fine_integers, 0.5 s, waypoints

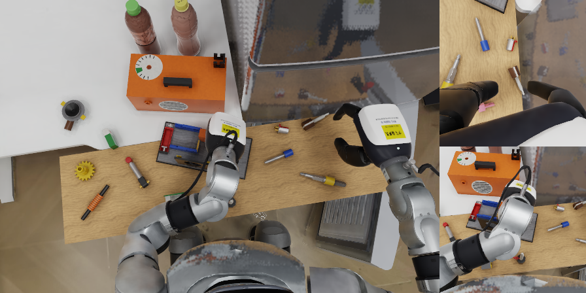R 301 -256 158, 29 40 -87, 94 3 33, 38, tips -19 95 191, -19 147 198, -18 100 111, -38 101 107, -57 106 101. L 283 -8 48, -13 -5 -99, 98 -19 -11, 28, tips 10 100 190, 12 144 195, 12 102 112, 31 108 109, 49 113 101. Camera 117 22 891, 21 -1 -98, -5 -100 0
30142,-25582,15753,-20030,-22142,-7866,3808,-1856,9458,19064,-1939,14708,19750,-1824,10037,11069,-3757,10125,10747,-5675,10563,10128,28347,-830,4790,-23814,-19732,2005,2768,993,10024,18984,1167,14376,19534,1234,10232,11233,3140,10800,10921,4949,11329,10123

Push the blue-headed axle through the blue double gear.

28057,-16809,2309,-14837,-21498,-2431,3472,-1855,9417,19080,-1940,14719,19754,-1827,10032,11085,-3756,10126,10742,-5679,10559,10143,28358,-831,4790,-23814,-19732,2005,0,994,9993,19000,1167,14315,19511,1233,10233,11230,3139,10800,10920,4948,11329,10122
